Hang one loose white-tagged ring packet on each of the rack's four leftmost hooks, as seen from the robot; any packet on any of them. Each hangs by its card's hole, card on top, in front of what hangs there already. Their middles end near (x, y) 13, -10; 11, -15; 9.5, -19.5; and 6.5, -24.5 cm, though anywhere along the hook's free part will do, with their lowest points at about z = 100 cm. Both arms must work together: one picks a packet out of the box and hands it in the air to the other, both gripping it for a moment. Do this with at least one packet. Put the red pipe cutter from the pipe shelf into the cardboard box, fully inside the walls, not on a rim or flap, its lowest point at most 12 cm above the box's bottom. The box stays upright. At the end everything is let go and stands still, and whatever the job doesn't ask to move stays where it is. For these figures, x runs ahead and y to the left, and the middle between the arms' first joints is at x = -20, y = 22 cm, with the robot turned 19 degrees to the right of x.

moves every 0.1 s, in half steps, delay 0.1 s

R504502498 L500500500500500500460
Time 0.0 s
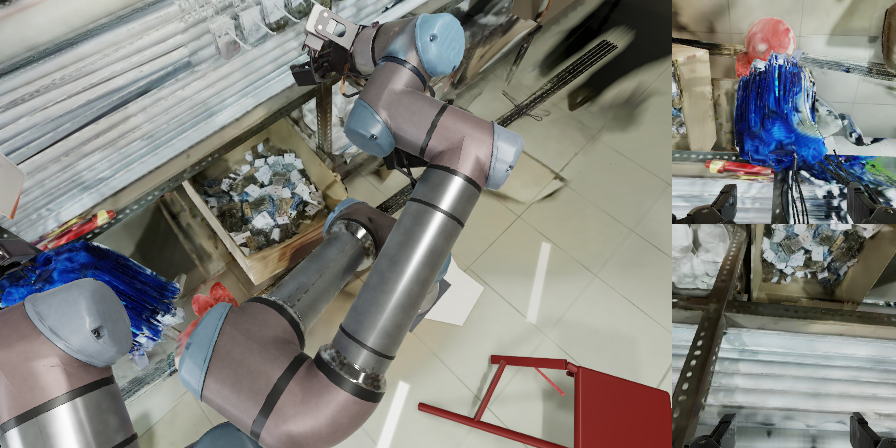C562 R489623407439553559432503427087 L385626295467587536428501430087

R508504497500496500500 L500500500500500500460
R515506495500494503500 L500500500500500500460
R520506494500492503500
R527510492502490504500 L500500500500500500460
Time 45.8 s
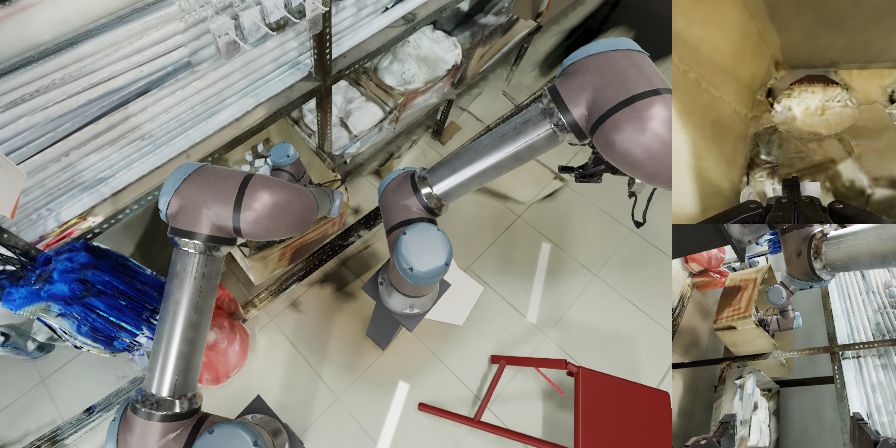C562 R644691403407522530483403520087 L486786419524597501426519435000

L488502486
L488502486
L488500486
L488500486
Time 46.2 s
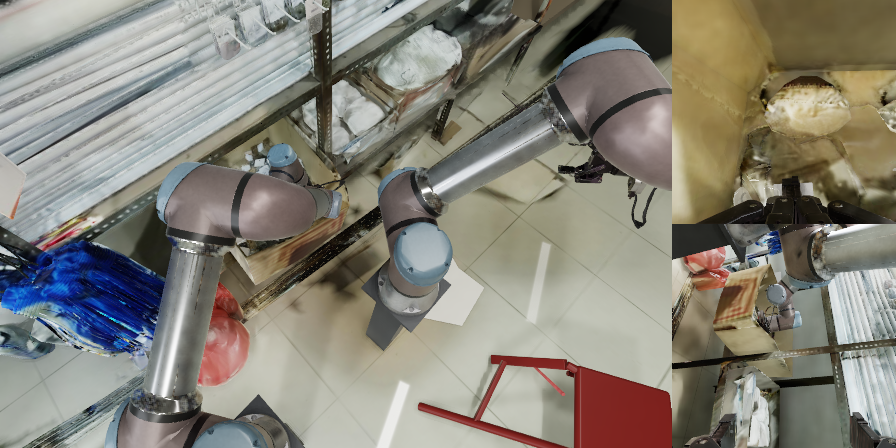C562 R644691403407522530483403520087 L485786418524597501426519435000

L486500486
L487502488
L487502488
L488500489
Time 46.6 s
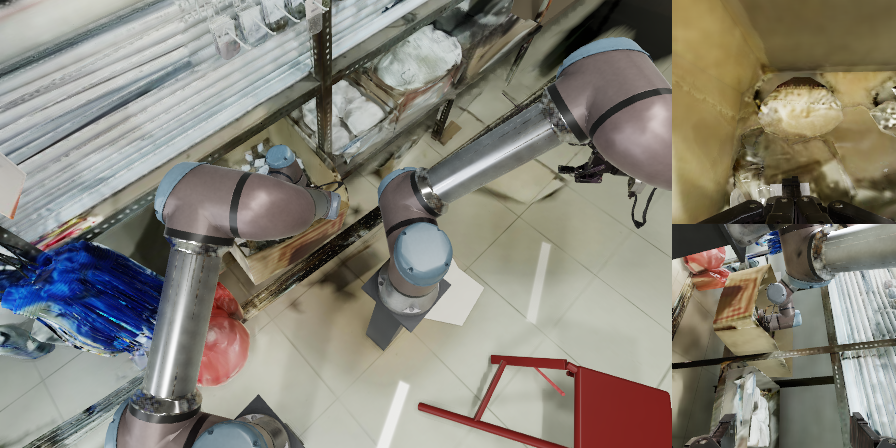C562 R644691403407522530483403520087 L484786417524597501426518435000

L488500489
L488500486
L490500487
L488500486
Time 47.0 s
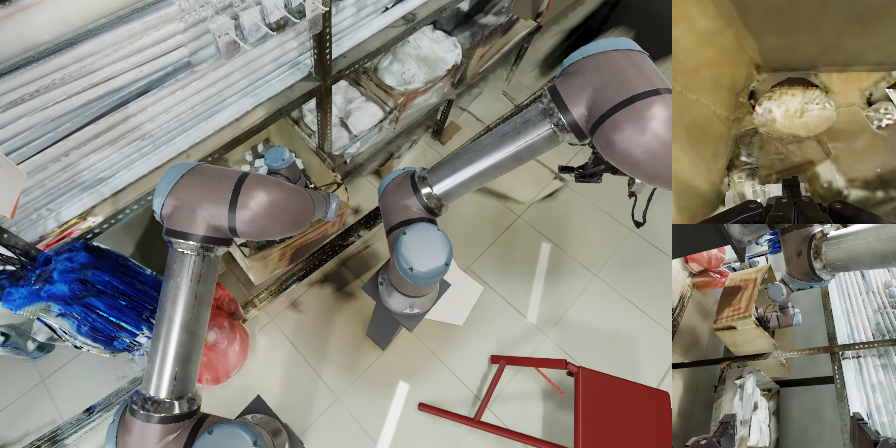C562 R644691403407522530483403520087 L483786416524597501426518435000

L488500486
L487500488
L488500489
L488500489
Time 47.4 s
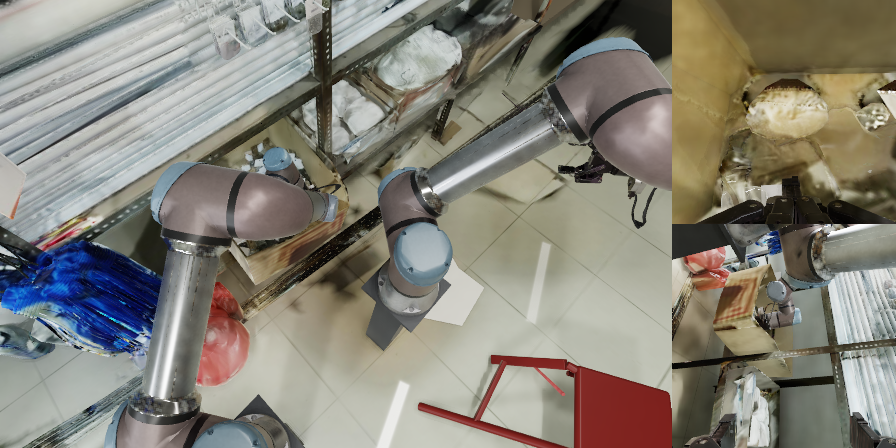C562 R644691403407522530483403520087 L482786415524597501426518435000

L488500489
L488500489
L490500490
L491500492
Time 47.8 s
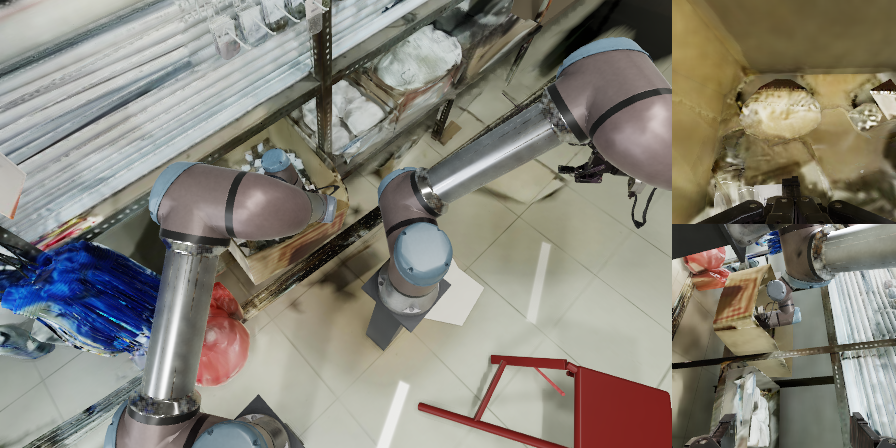C562 R644691403407522530483403520087 L481787413524597500426518435000

L491500492
L493498493
L493498493
L493500493
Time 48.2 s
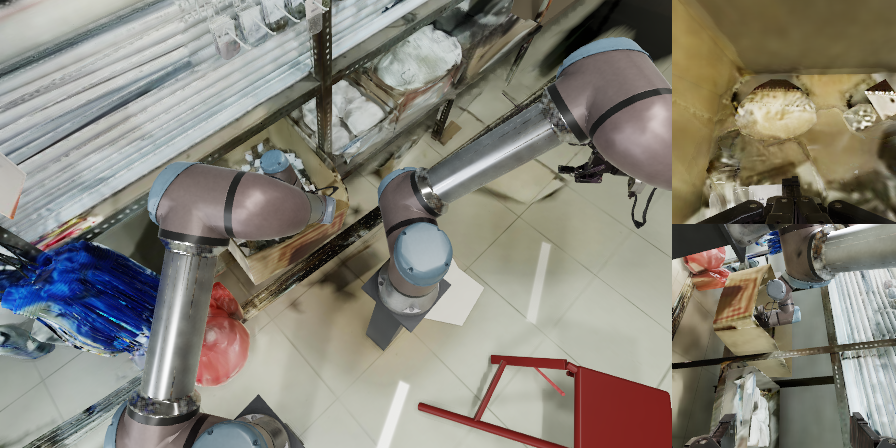C562 R644691403407522530483403520087 L480787413524597500426518435000

L491500492
L491500492
L491500492
L491500492
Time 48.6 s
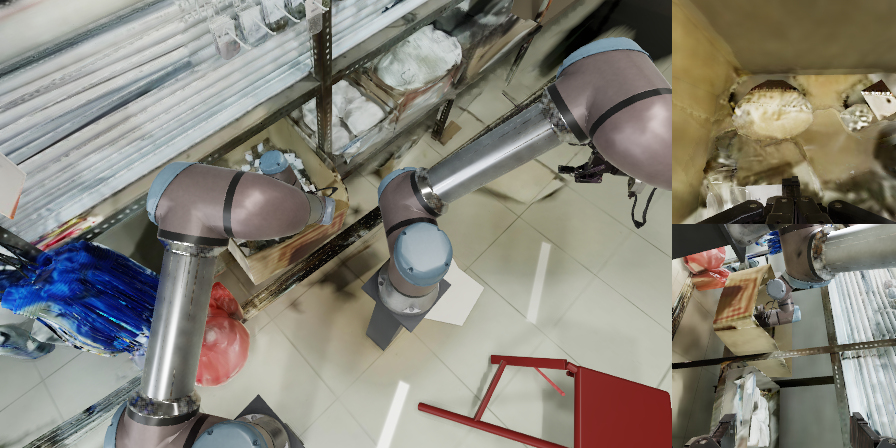C562 R644691403407522530483403520087 L479787412524597501426518435000

L493500490
L493500490
L491500489
L493500490
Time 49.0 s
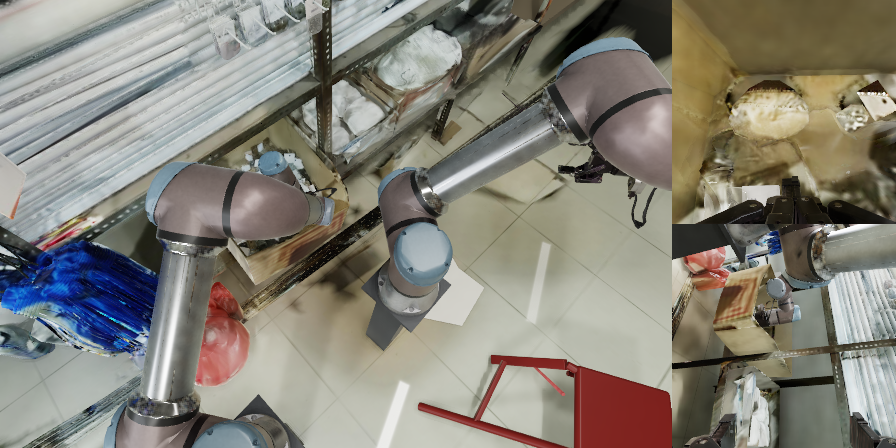C562 R644691403407522530483403520087 L479787412524597501426518435000

L491500492
L493500493
L494502494
L496502496
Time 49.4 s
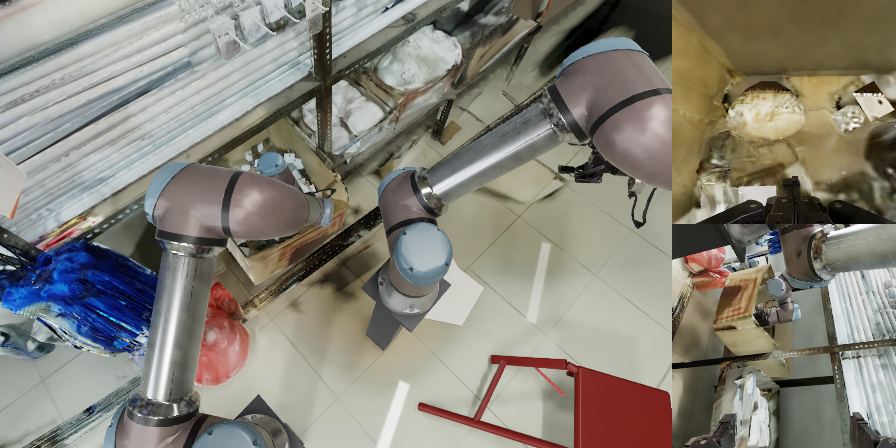C562 R644691403407522530483403520087 L478787411524597501426518435000

L500500500
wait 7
L500490500
L500482500
L512476511503504497500
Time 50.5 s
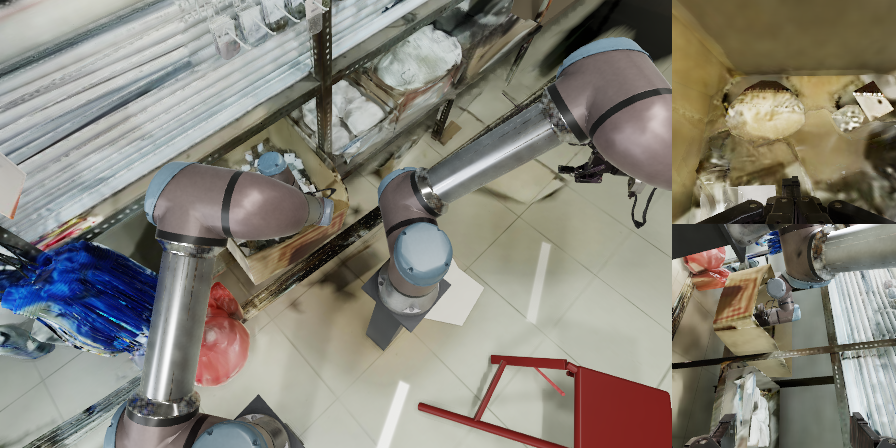C562 R644691403407522530483403520087 L478787411523597500426518435000

L522474524506506494500
L532480533507508493500
L541484544508510491500
L535494539507510493500
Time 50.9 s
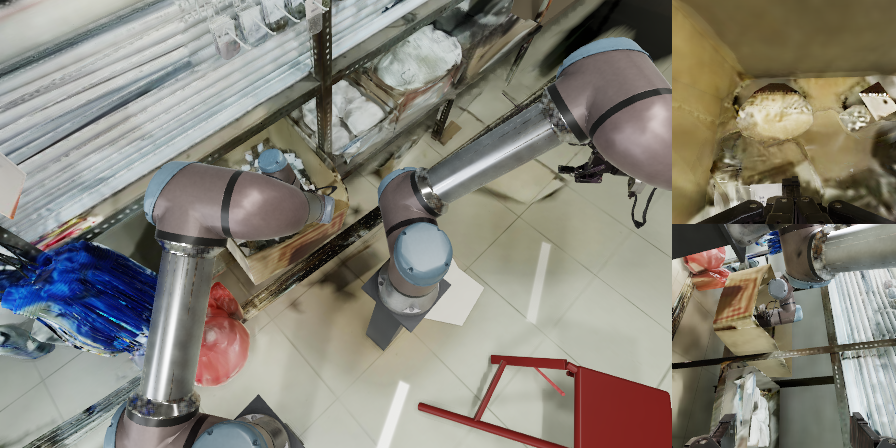C562 R644691403407522530483403520087 L480784413525597501426520436000

L526508528506508494500
L516508518504506496500
L510508510
L506504506
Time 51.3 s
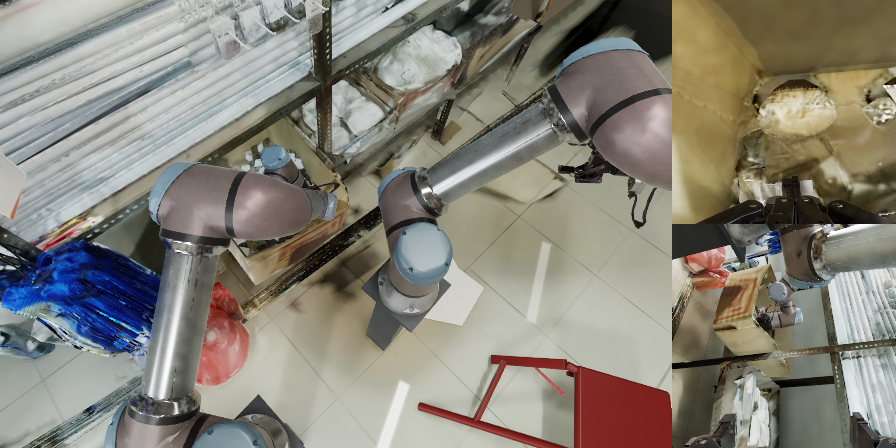C562 R644691403407522530483403520087 L484784417528596503424524439000

L503502503
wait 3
L501502501
L502504504
L503508503
L501510501
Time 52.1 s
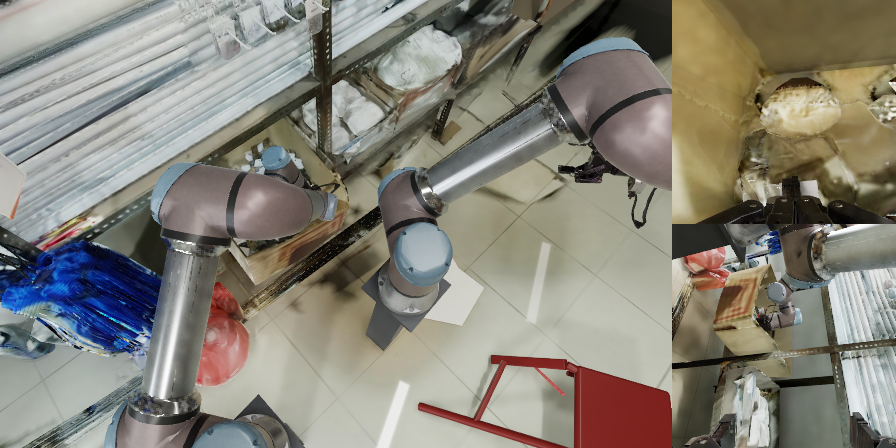C562 R644691403407522530483403520087 L484785418528596503424525440000

L501510501
L503508500
L503508500
L501506499
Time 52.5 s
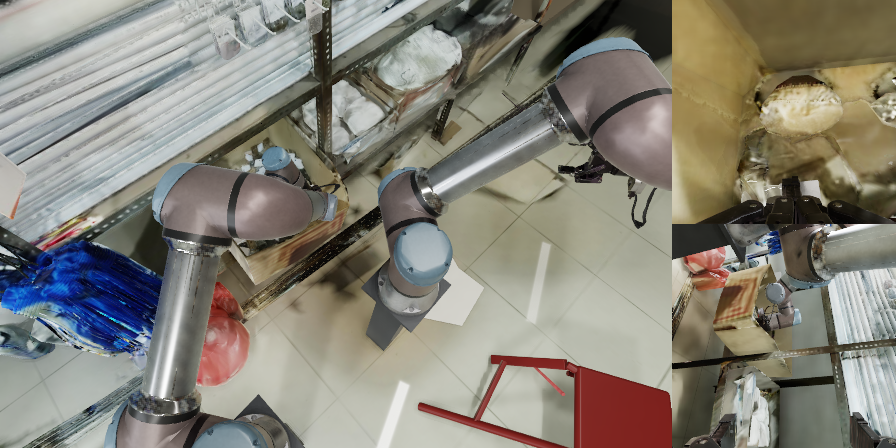C562 R644691403407522530483403520087 L485786418528596503424525440000

L501506499
L501504499
L500504497
hold
L498502496
L496502496
L493502493
L491502492
L490502490
L488502489
L487502488
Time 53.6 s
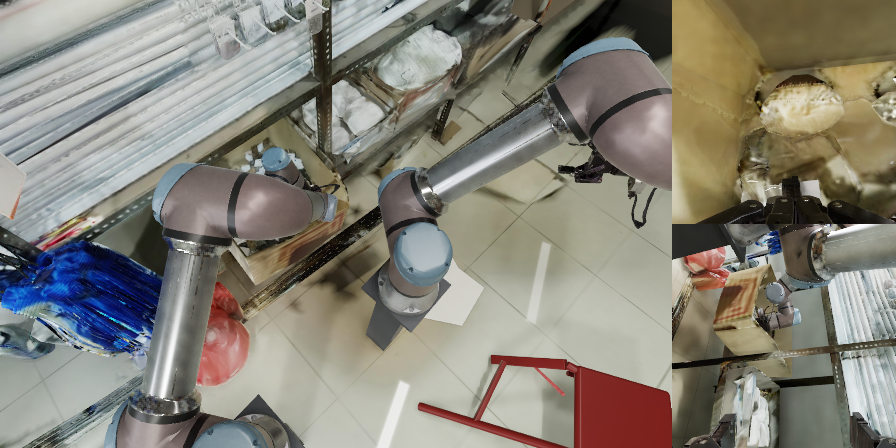C562 R644691403407522530483403520087 L485786418529596504424525441000

L487502488
L487502488
L487502490
L487502490
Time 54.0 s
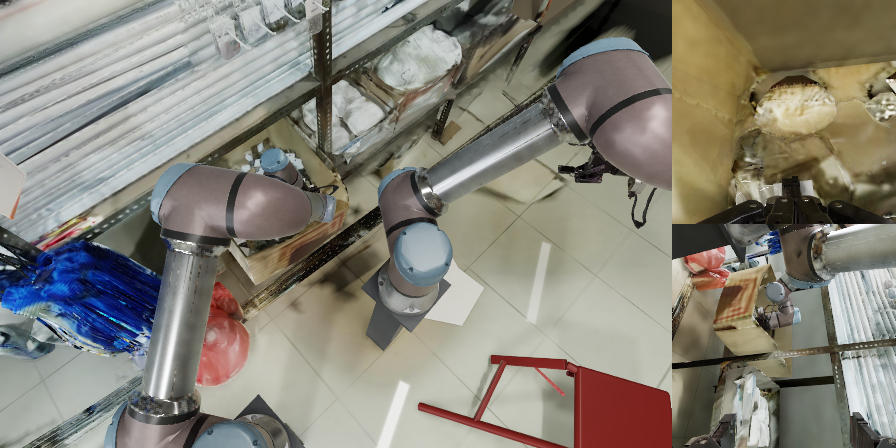C562 R644691403407522530483403520087 L484786417529596504424525441000

L487502490
L486502489
L486502489
L486502489
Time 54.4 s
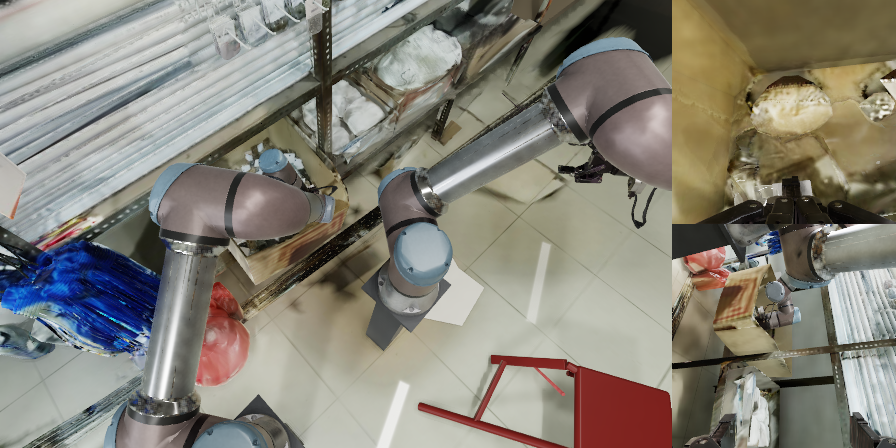C562 R644691403407522530483403520087 L483786416529596504424525441000

L486502489
L487502490
L487502490
L487502490
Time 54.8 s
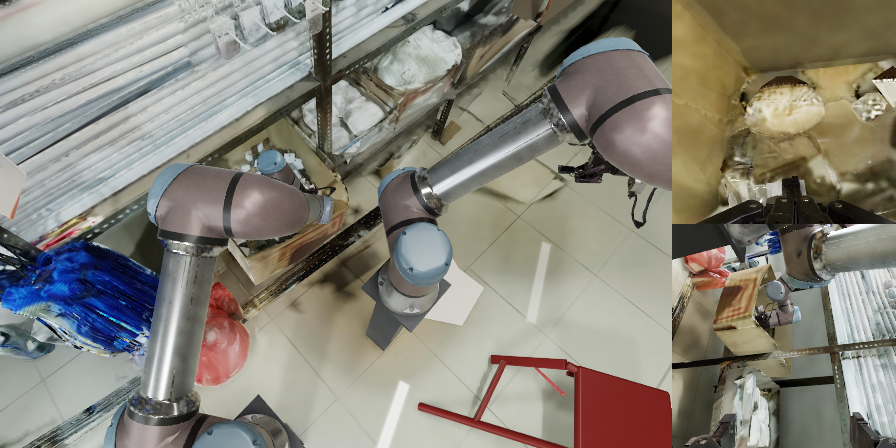C562 R644691403407522530483403520087 L481786415529596504424525441000

L487502490
L487502490
L486502489
L486502489
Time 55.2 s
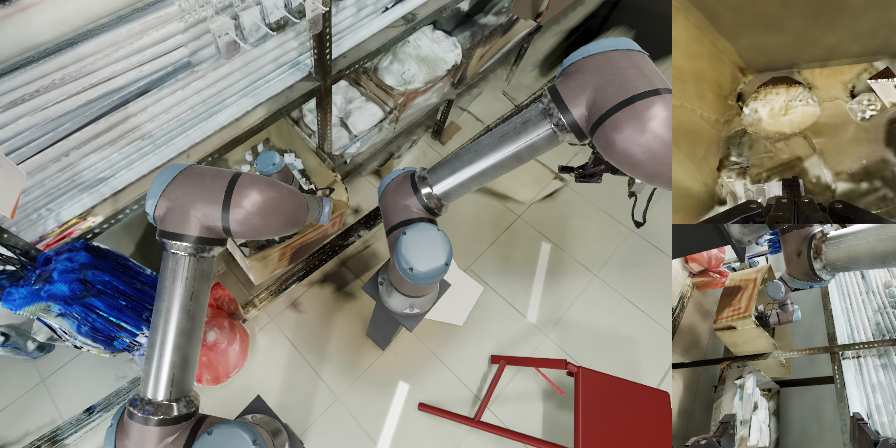C562 R644691403407522530483403520087 L481786415529596504424525441000

L486502489
L486502489
L487502488
L488502489
